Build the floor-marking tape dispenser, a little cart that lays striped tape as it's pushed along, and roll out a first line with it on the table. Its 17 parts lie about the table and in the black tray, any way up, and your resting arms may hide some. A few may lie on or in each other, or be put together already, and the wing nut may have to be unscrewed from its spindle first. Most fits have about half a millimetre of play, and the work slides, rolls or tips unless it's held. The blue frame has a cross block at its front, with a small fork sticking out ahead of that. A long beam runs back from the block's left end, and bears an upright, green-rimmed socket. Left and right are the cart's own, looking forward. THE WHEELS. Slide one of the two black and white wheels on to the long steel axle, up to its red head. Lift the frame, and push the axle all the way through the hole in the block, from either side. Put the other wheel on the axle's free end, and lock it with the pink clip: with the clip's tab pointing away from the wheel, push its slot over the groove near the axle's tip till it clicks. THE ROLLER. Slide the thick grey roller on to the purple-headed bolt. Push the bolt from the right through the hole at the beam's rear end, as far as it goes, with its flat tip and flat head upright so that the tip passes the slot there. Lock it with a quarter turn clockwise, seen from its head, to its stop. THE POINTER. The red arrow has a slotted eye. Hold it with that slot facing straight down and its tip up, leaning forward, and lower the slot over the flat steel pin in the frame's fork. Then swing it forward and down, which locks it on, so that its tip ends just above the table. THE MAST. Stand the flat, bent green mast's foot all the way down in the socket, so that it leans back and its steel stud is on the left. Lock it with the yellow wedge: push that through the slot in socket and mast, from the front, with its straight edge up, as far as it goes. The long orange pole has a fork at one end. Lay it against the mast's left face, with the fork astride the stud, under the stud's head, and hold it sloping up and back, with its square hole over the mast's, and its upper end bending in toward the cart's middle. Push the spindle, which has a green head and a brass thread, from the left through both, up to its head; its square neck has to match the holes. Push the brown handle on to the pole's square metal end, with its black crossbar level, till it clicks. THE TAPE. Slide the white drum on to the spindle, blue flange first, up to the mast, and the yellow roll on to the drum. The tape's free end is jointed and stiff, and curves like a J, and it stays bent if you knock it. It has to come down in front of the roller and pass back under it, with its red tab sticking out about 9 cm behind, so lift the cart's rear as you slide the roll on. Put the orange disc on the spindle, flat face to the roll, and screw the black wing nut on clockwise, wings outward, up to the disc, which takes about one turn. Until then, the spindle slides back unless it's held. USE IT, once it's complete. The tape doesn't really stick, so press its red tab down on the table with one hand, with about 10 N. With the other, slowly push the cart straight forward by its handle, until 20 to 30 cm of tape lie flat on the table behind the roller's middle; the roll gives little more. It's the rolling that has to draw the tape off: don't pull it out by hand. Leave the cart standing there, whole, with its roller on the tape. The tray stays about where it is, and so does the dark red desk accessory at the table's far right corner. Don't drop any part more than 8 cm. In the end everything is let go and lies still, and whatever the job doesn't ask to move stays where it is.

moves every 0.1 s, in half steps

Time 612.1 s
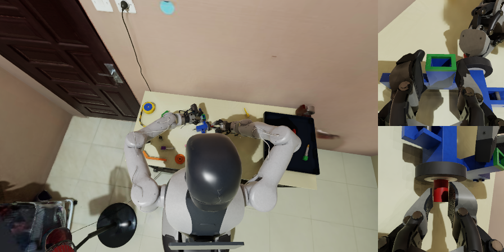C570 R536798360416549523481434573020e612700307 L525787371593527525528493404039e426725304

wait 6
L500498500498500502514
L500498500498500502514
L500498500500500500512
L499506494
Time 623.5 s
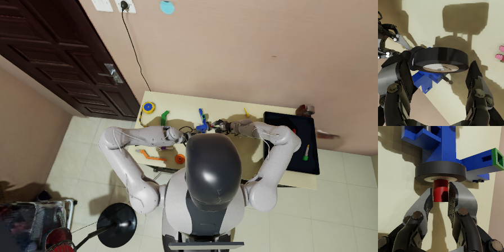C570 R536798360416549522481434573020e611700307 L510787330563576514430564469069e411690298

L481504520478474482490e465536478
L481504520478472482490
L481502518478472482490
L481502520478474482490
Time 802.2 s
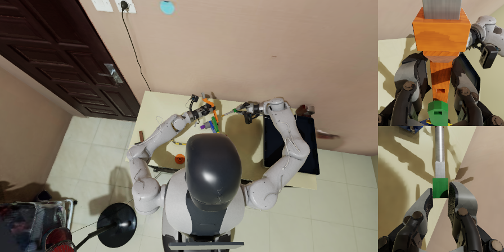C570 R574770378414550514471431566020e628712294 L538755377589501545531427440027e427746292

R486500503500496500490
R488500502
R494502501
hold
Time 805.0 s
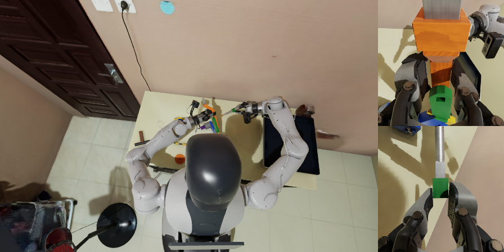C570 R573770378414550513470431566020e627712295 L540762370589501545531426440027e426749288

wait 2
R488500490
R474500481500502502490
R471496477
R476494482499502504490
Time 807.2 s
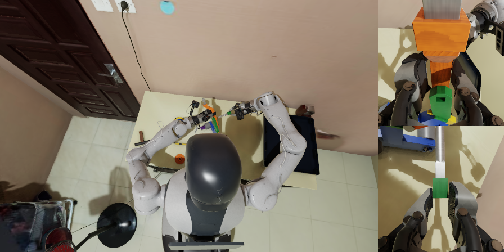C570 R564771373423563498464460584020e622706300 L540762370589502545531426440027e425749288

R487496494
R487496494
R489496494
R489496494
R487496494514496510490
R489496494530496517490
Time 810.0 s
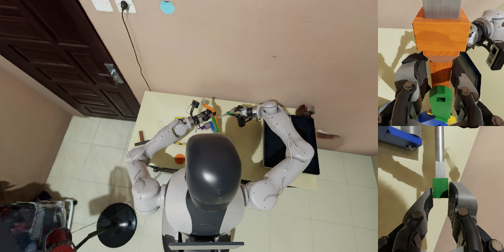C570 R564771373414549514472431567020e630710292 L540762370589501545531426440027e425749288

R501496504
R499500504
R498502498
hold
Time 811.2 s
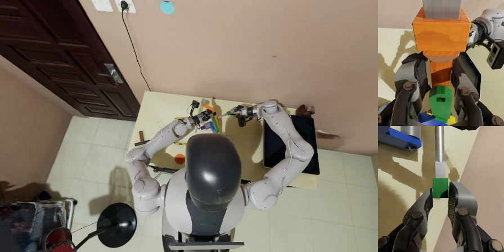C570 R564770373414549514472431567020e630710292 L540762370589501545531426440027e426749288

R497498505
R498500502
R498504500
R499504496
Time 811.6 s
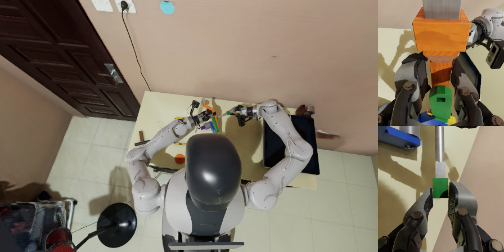C570 R564771374414548514472431567020e630710292 L540762370589501545531426440027e426749288

R501502494
R502500491
R501498494
R501494494
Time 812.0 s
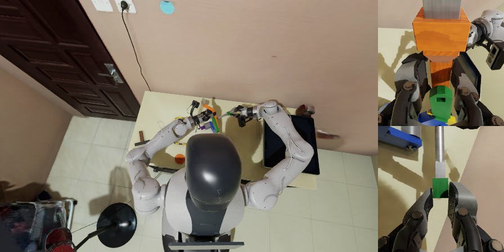C570 R564771373414548514472431567020e630710292 L540762370589501545531426440027e426749288

R500492498
R499490504
R497492507
R495494507
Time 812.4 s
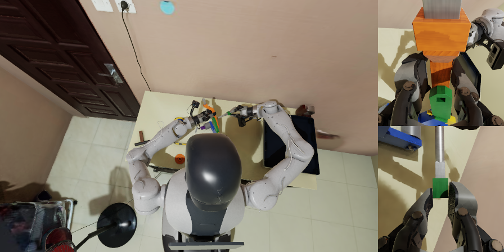C570 R564770373414549514472431567020e630710292 L540762370589501545531426440027e426749288

R497498505
R497500505
R500504500
R500504498
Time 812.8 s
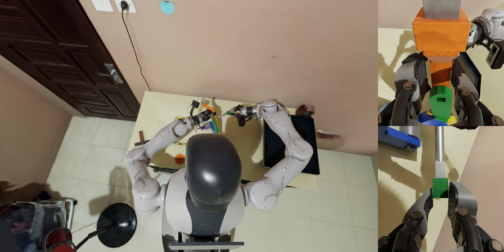C570 R563771373414548514472431567020e630710292 L540762370589501545531426440027e426749288

R497502494
R495500493
R492498491
R495496493
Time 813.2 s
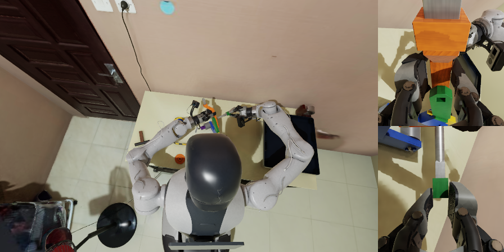C570 R563771373414548514472431567020e630710292 L540762370589501545531426440027e426749288

R495496497
R495494497
R498496500
R498496500
R498496500
R500496500
R500496500
R500496500
R500496500
R500496500
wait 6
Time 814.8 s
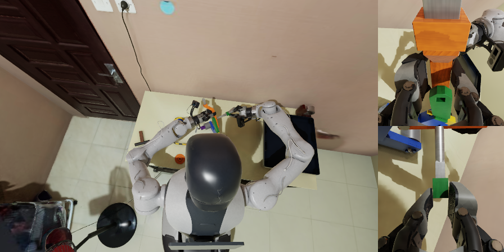C570 R562770372414548514472431567020e630710292 L540762370589501545531426440027e426749288

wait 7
R493500497
R491500496
R489500496
R491502496
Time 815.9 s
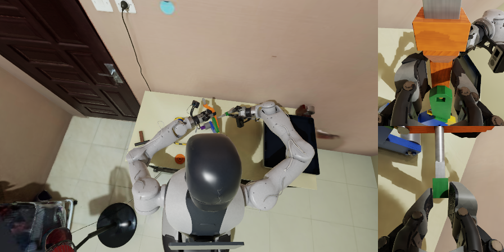C570 R561770371413548514472431567020e631709291 L540762370589501545531426440027e426749288

R489502496
R489502496
R493502497
hold
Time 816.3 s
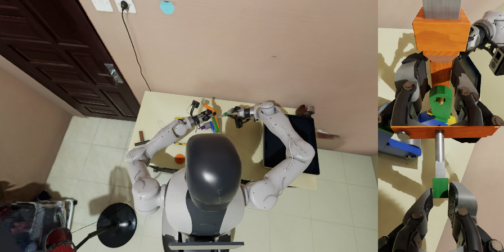C570 R559770371413548513472431567020e631709291 L540762370589501545531426440027e426749288

hold
hold
R496502499
R491502498
R493500497
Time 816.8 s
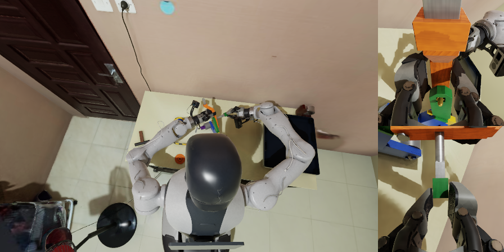C570 R558770370413548514472431567020e631709291 L540762370589501545531426440027e426749288

R493500497
R491500496
R493500495
R495500497
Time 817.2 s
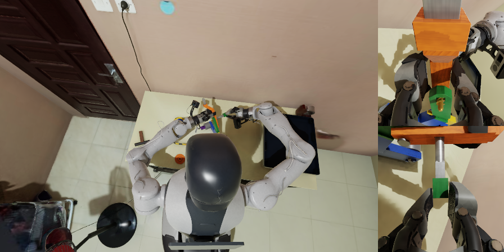C570 R557770370413548513472431567020e631709290 L540762370589501545531426440027e426749288

hold
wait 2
R496500499
R493500495502502498490
R491500494
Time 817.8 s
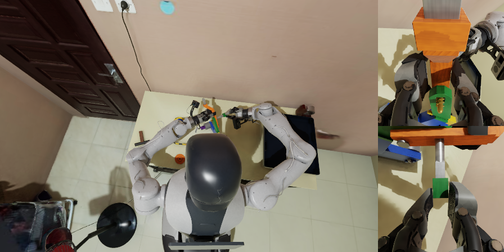C570 R556770369414549515472431567020e632709290 L540762370589501545531426440027e426749288

R493500495
R493500495
R493500495
R491500496
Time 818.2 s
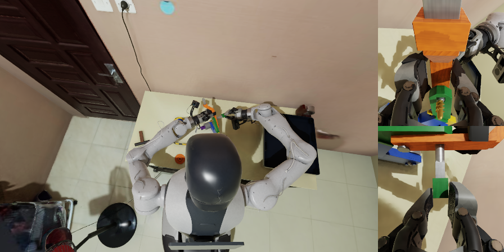C570 R555770368414549515472431567020e632709289 L540762370589501545531426440027e426749288

R493500497
R493500495
R491500494
R489500494
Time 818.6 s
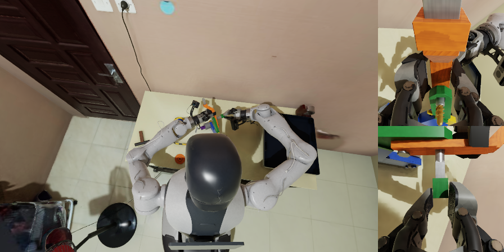C570 R553770368414549515472431567020e632709289 L540762370589501545531426440027e426749288

R491500496
R493500495
R491500496
R491500496
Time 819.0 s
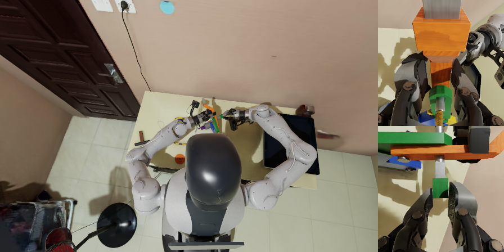C570 R551770367414549515472431567020e632709289 L540762370589501545531426440027e426749288

R493500495
R493500495
R491500496
R489500496
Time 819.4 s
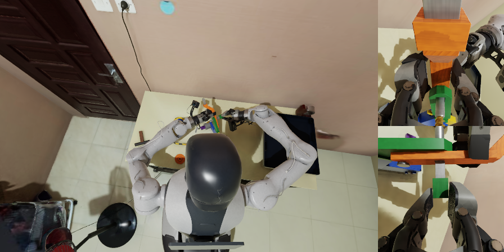C570 R550770366414549515472431567020e632709289 L540762370589501545531426440027e426749288

R491500496
R495500497
R497500496
hold
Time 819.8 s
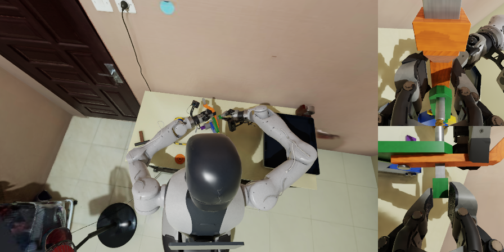C570 R549770366414549515472431567020e633709289 L540762370589501545531426440027e426749288

hold
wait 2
R496500499
R491500498
R491500498
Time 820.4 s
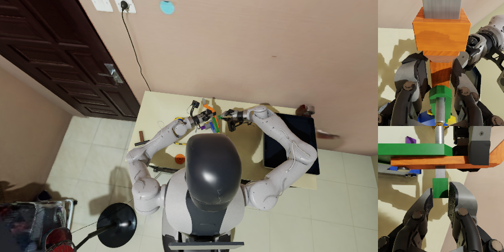C570 R548770365414549515472431567020e633709289 L540762370589501545531426440027e426749288

R491500496
R489500494
R491500496
R496500499
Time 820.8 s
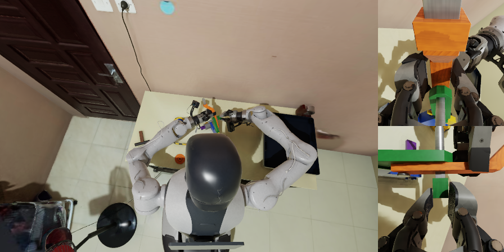C570 R547770364414549515472431567020e633709289 L540762370589501545531426440027e426749288

hold
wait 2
R495500497
R493500493
R491500494
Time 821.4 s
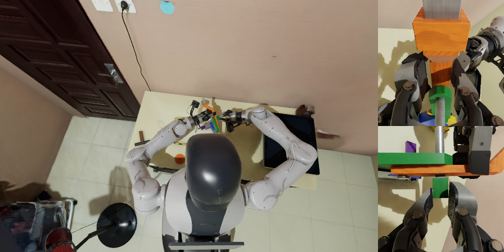C570 R546770364414549515472431566020e633709289 L540762370589501545531426440027e426749288

R493500493
R493500493
R492500491
R495502495
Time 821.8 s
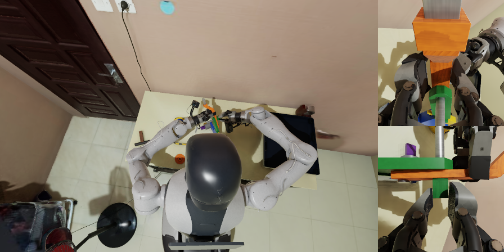C570 R545770363414549515472431566020e633709289 L540762370589501545531426440027e426749288

R495502495
R497502494
R497500494
R497500494
R497500494
R497500494
R497500494
R497500496
R495500497 L500500502500500500514
R495500497
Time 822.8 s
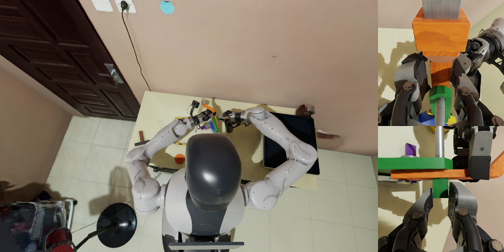C570 R544770363414549515472431566020e633709288 L540762370589501545531426440032e426749288

R497500496
L498502502498500502490
L498502502498500502488
L496500503500498500492
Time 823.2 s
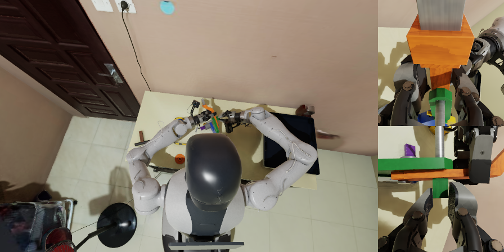C570 R544770363414549515472431566020e633709289 L540762370589502545531426441029e426749288

hold
hold
hold
L496500501500500500512
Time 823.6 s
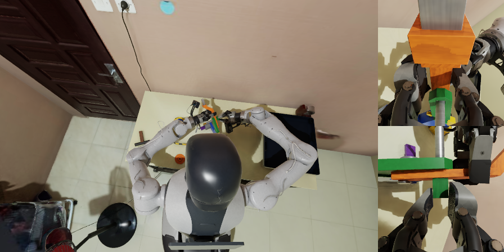C570 R544770363414549515472431566020e633709288 L540762370589502545531426441030e425749288

L496500501500500500512
R500502500500502500514 L484500493500500500508
R500502500500502500509 L471500487
R500502500500500500512 L451500479
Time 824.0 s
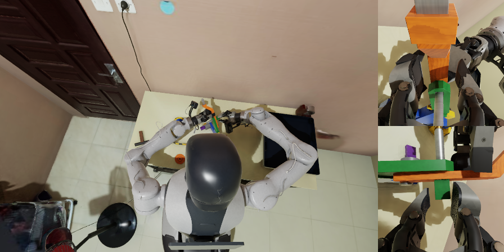C570 R544770362414549515472431567029e633709288 L538762369589502545531426440040e423749287

R502500502500500500505 L440498473502500500500
R522490500 L434494472506502499500
R542478496 L434494472510502500500
R538452499500506498500 L436494476510502500500
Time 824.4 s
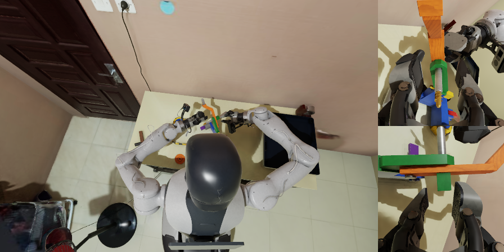C570 R549767361414549514472432568033e635708286 L524760362590499543530429436040e412746280

R520432500495508497500 L442494474510502498500e464496460
R505440503 L458494484506502499500e476500470
R491440506500506498500 L464498484506502499500
R480438504495510495500 L462492483508502498500
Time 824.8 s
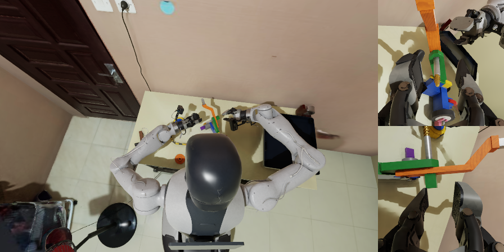C570 R549756361416551516475436572033e637705283 L515759358591495541527432432040e406745274

R473424505495508497500 L458496482508500500500
R482448503 L471496487
R480450504497506496500 L475496485506502499500
R474444503493510495500 L470492479508504498500
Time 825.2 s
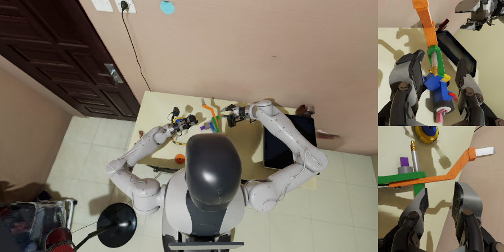C570 R545745361418554518478440577033e637701283 L509757355591492540526436428040e402743270

R464426505495510495500e488454510 L461496479508502500500
R476452503497506496500e489458508 L473496487506500501500
R466464502495508493500 L470494479510502498500
R452466505486518490500 L461488465514504497500
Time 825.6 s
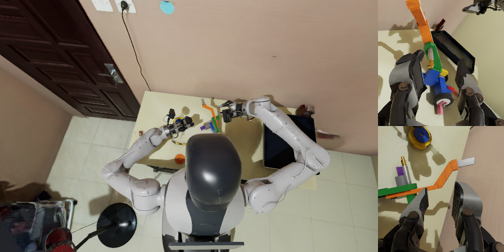C570 R538735362421557522483446582033e634694285 L503755350592488537524441423040e398740266

R455468498491510494500 L464496474510502500500
R451484499488512492500 L466490470512504500500
R440498505482520491500 L459484457518506497500
R427506500482520489500 L452484452520504498500e478486457
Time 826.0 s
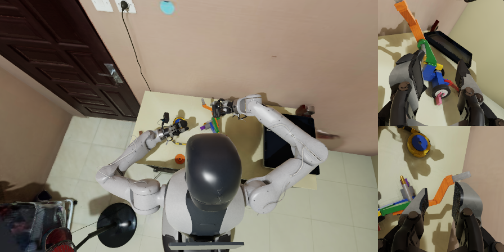C570 R529732363425562524491455589033e629688290 L496753343593484533520448417040e395737261

R429516499481520487500e440450540 L454486450520504498500
R429522499481518487500e435454541 L454484450520506496500
R431524503481520487500 L456486449520506498500
R433528503482520489500 L456484449520506498500
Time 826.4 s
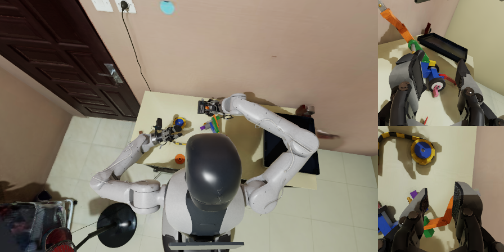C570 R513736363434571525505471595033e615680299 L486748331594476525515463408040e390733253

R433528501482518489500 L455482447522506496500
R435536500482518489500 L456484449522506498500
R435542500482518489500 L457484447520506498500e482460479
R442550497482516491508 L473482446522506498526e483460487
